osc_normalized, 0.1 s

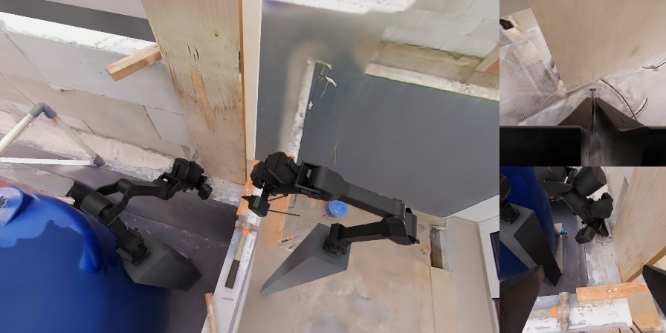R 143 -56 287, 31 69 -65, 92 -40 1, 86. L 311 137 14, 49 -53 -70, -74 -68 0, 2. Camera -176 -35 975, 49 -3 -87, -5 -100 1

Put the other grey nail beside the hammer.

[0.000, 0.000, 0.000, 0.000, 0.000, 0.000, -1.00, 0.009, -0.003, 0.012, 0.000, 0.000, 0.000, 1.00]
